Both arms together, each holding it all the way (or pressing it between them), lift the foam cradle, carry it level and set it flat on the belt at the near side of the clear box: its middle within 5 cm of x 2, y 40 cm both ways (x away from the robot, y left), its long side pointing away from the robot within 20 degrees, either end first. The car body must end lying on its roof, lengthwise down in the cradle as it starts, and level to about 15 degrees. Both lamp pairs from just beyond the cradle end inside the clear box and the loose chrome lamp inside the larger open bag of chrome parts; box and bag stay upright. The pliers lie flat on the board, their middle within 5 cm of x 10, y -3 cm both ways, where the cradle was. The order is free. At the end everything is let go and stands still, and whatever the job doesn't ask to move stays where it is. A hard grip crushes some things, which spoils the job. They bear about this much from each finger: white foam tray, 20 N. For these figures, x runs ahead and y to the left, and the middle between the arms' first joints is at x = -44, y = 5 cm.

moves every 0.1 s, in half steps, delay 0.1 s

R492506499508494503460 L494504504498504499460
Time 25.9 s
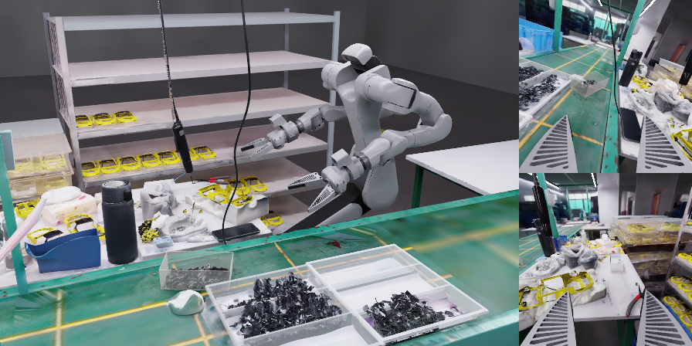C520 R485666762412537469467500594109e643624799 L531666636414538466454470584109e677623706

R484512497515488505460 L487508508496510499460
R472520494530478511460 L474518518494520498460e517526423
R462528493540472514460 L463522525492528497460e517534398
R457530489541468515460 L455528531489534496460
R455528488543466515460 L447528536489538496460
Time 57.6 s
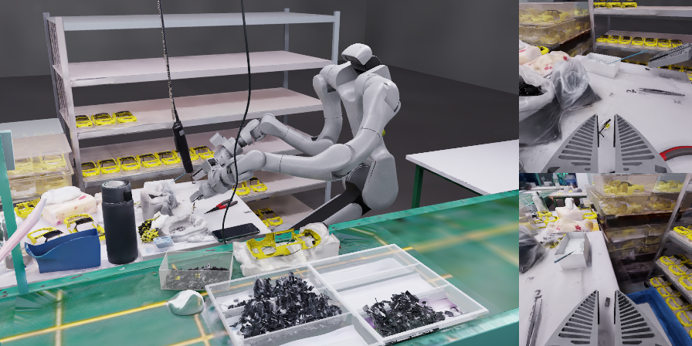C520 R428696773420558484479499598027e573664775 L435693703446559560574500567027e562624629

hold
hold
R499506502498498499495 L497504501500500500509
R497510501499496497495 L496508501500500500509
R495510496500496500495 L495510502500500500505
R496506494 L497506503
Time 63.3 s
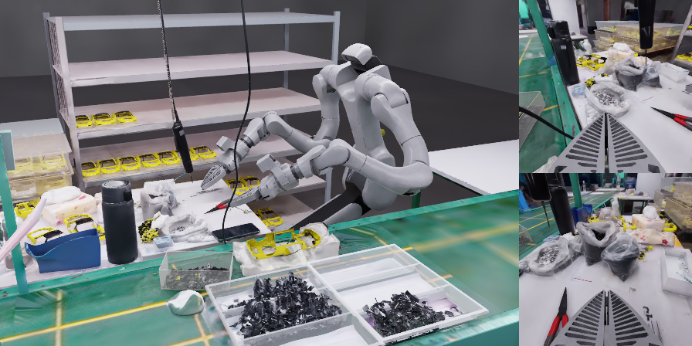C520 R445687712434557451440499580003e574663771 L479674638414550509510500599000e633636625

R518488400 L554510383501492498500
R518488400 L545512380499490496500
R516488400 L532510373500488494500
R517488398 L523508370500486494500
R511488398 L506504369500486494500
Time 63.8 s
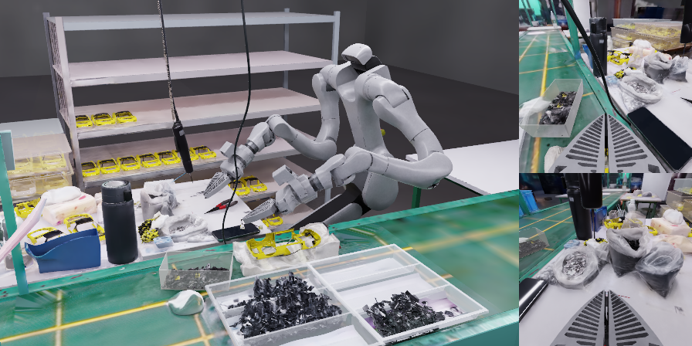C520 R450686687434558451440499580003e574658756 L488676606415553500500499600000e639627620

R503488397 L494502366500486494500
R482486396501498498500 L450496383499488491500
R467488397503498497500 L411498405500492489500
R450486408503500497500 L378478425498496493500
R443490416504500495500 L361466442498498495500
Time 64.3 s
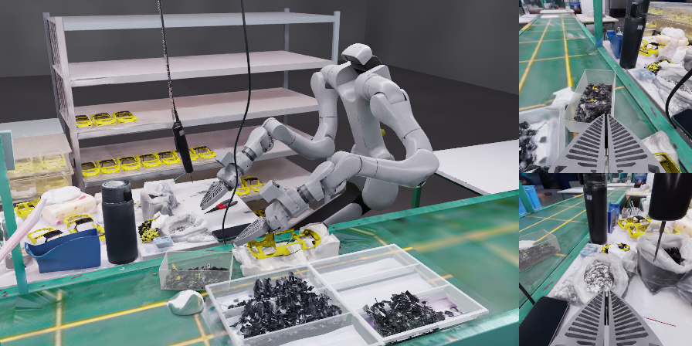C520 R445687665437561453439499580003e569651743 L474683586422562497494498600000e622622613

R449500435 L372472455497498497500
R462510444e450480486 L386478462497496501500
R473530469e464500506 L417514481e416508509
R473542493 L439538491
R480536495 L463550502
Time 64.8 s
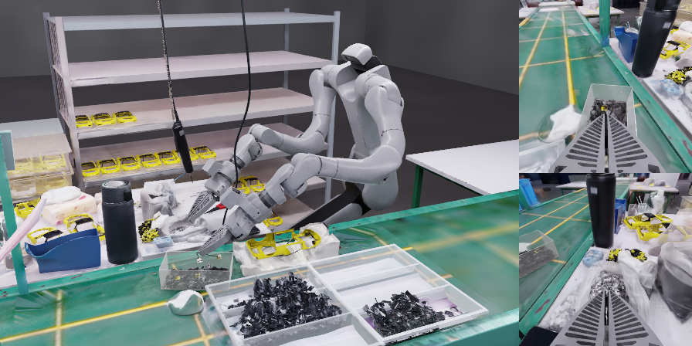C520 R437694654438563453439499579003e559645737 L452688579424565494493500600000e597620610

R487528493 L474540501
R491510497e481508512 L485518501
R494500500e483508513 L491502501
R492494504 L496496501
R498494499 L496498501
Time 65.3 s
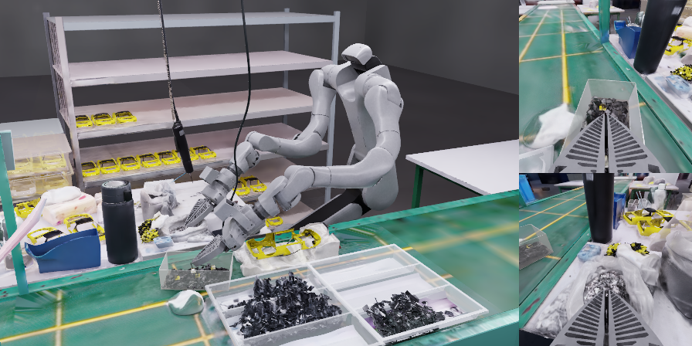C520 R435698654437562454440499580003e557646739 L449693579424564495493500600000e592622612

R499494497 L496498501
R501494496 L496498501
R501496498
hold
hold
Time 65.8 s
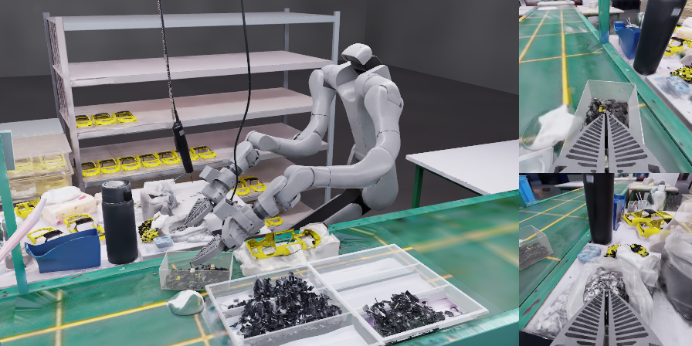C520 R435697654437562453439499580003e557646739 L449693579423564495493500600000e592622612

hold
R500498500501500498524 L500498500500500500526
R500494500501500498524 L500494500500500500526
R505470504500500500515 L506480500500500500514
R512450508e489508513 L513466500
R535436534499500502500e509530535 L532440499
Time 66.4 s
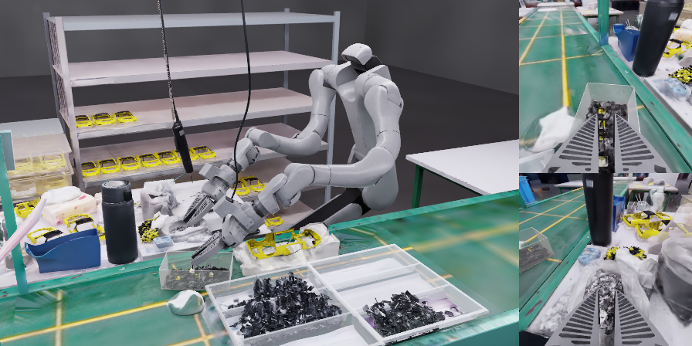C520 R437692653438563452439500579025e558648741 L449689579423564495493500600025e595620611

R547434572498500506500 L547418500
R567468587496500505500 L565428496
R575502593496500505500 L580450496
R559516572 L569478497
R543518551500500500500 L553498500
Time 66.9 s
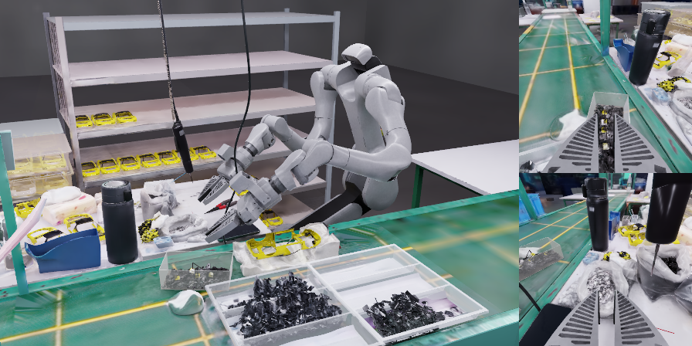C520 R450681672434557451439499579025e566657753 L463671578422563495493500600025e606617609

R521510524 L529504502
R509510510 L512506502
R503506503 L504504501
R504504501
R502504501
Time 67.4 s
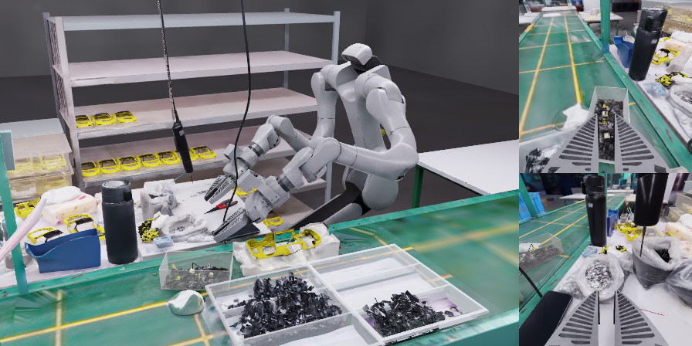C520 R453682675435557450439499579025e570659757 L466671578423564495493500600025e611616608

hold
hold
hold
hold
hold
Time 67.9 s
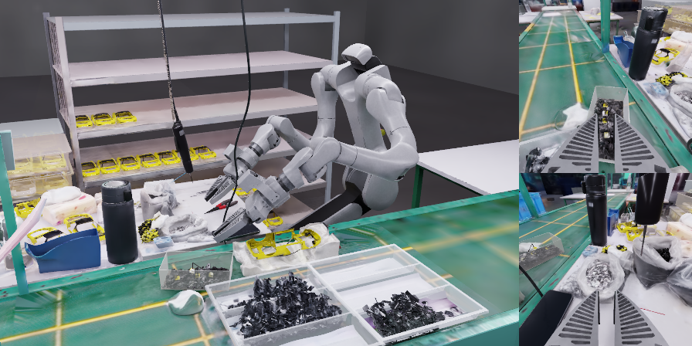C520 R453682674435557450439499579025e571659757 L466671578423564495493500600025e611616608

hold
hold
hold
hold
hold
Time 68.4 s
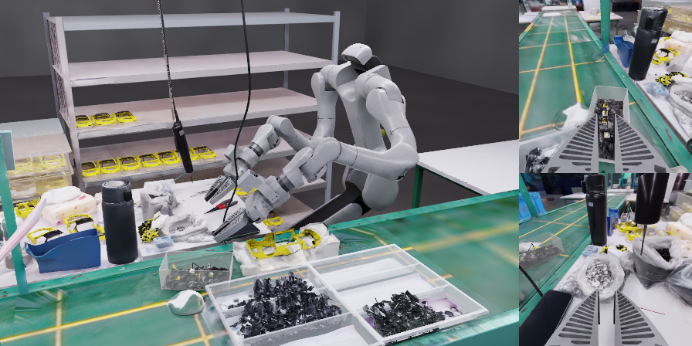C520 R453683675435557450439499579025e571659757 L466671578423564495493500600025e611616608

hold
hold
hold
hold
hold
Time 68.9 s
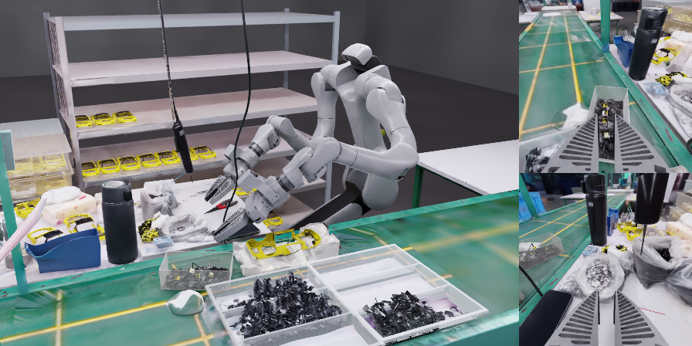C520 R453683675435557450439499579025e571659757 L466671579423564495493500600025e611616608

done
